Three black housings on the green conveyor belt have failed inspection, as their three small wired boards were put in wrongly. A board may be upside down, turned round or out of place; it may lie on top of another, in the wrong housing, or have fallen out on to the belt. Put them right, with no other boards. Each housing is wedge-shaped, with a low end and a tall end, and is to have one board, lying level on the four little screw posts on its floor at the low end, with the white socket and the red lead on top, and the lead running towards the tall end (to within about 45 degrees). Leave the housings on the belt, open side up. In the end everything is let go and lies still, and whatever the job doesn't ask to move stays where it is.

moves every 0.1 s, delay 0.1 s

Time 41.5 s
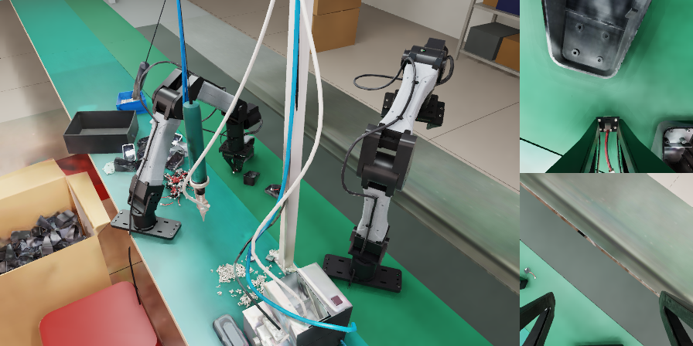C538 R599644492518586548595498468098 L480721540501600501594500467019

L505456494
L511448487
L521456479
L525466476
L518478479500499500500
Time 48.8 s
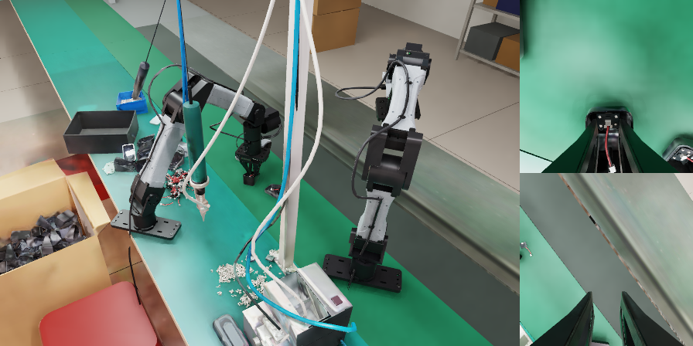C538 R588651495513590543599488496027 L494719532500600501593500464022

R481522512494485491500 L503488503
R481523513495485492500 L503487503
R479523514495485492500 L503486503
R480521513495486492500 L503486503
R478524514494485492500 L504483503
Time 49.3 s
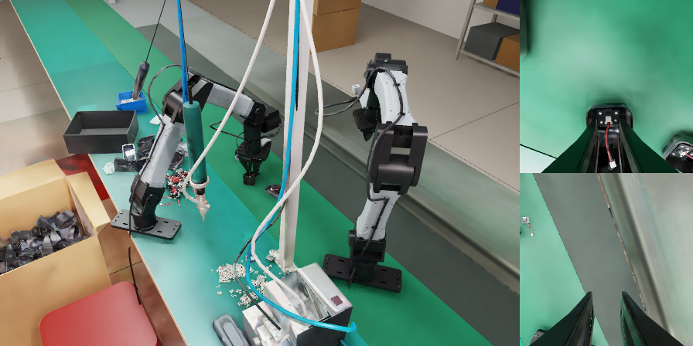C538 R575661499511592537595479524027 L494718532500600500593500464022

R478525514494484492500 L503480503
R480523512495485493500 L503480503
R478524512494484494500 L503476503501503496500
R476525513494483493500 L502473503500506493500
R478523512495485494500 L503472504501507492500
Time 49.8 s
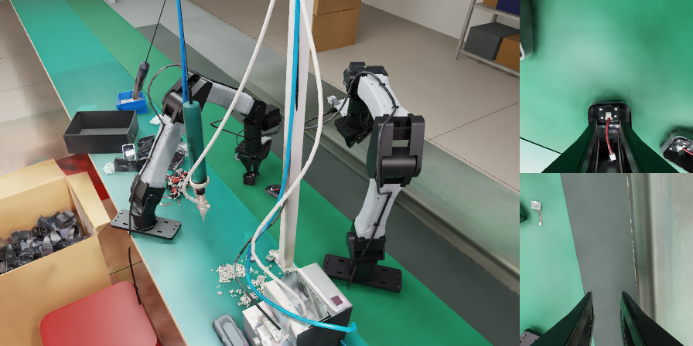C538 R567669503510594534587476542027 L494717532499600500593501463022

R476526512494484494500 L504466503501511488526
R476526512494483494500 L504463502501514485526
R478523511495484494500 L503467500500514486514
R476526511494483494500 L502467501501515485500
R475527511494482494500 L501467501501517484500
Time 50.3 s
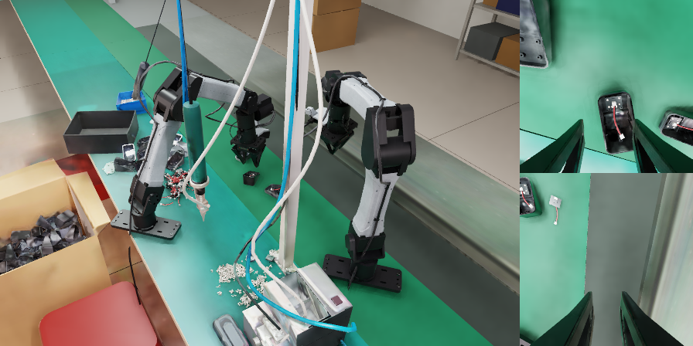C538 R555678508508595529575475562027 L492709535508600499588492452048

R478524509494484495500 L502470500501515485500
R476525510494482495500 L502468502502516483500
R474524512494481496500 L503467503503518482500
R476520511496483496500 L503470502503516484500
R472520513496481497500 L504469503504517483500
